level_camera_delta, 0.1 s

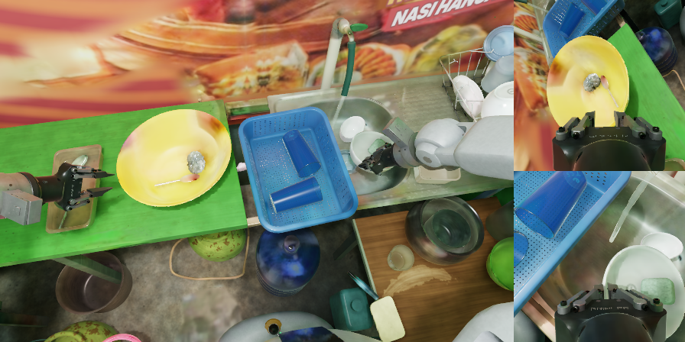R 301 894 449, -27 91 30, 64 -6 76, 7. L -325 698 309, 42 78 45, -23 58 -78, 30. Camera 1034, 0 90 43, 100 0 0

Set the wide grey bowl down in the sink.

R500531504500500500493 L500500500500500500501
